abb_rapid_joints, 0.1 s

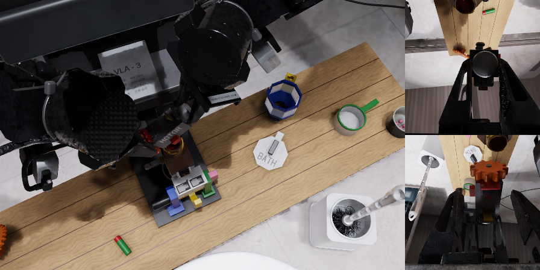R joints 65 95 -60 9 -25 123, 233 -13 444, 3 43 -90, -98 -17 -11, 45. L joints -64 87 -42 -7 30 -137, 220 58 438, 16 -39 -91, 98 14 11, 24. Camera 427 4 912, -33 12 -94, 34 94 0
T_ROB_R: MoveAbsJ [64.6,95.0,-60.5,8.7,-25.3,122.6], vmax, fine, tool0;
T_ROB_R: g_MoveTo 44.9;
T_ROB_L: MoveAbsJ [-64.5,87.3,-42.1,-7.1,29.6,-136.7], vmax, fine, tool0;
T_ROB_L: g_MoveTo 23.7;

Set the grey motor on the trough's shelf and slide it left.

T_ROB_R: MoveAbsJ [64.0,91.0,-61.1,12.7,-25.1,122.3], vmax, fine, tool0;
T_ROB_R: g_MoveTo 46.4;
T_ROB_L: MoveAbsJ [-64.3,86.9,-41.7,-7.7,29.0,-136.5], vmax, fine, tool0;
T_ROB_L: g_MoveTo 0.0;
